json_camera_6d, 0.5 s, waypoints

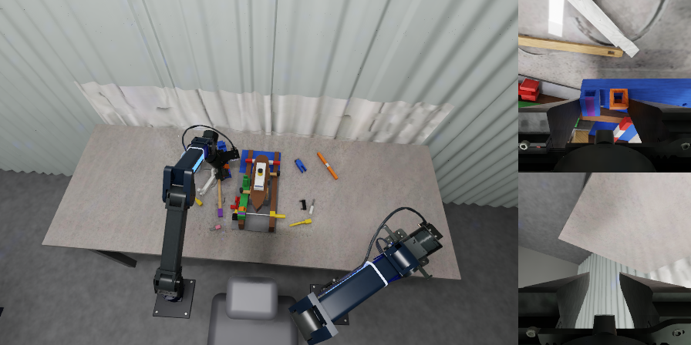R 451 231 850, 52 12 85, -51 -75 42, 37. L -151 -13 1255, 33 37 87, -25 -86 46, 58. Camera 1173, 0 -47 -88
{"right": {"position": [0.451, 0.231, 0.850], "rotation": [-0.685, 0.649, 0.331, -0.510, -0.751, 0.419], "gripper": 0.037}, "left": {"position": [-0.151, -0.013, 1.255], "rotation": [-0.910, 0.365, 0.195, -0.246, -0.856, 0.456], "gripper": 0.058}}

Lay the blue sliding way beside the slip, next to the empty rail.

{"right": {"position": [0.451, 0.230, 0.850], "rotation": [-0.686, 0.648, 0.331, -0.509, -0.752, 0.419], "gripper": 0.038}, "left": {"position": [-0.059, -0.105, 1.106], "rotation": [-0.888, 0.234, 0.396, -0.172, -0.967, 0.187], "gripper": 0.017}}
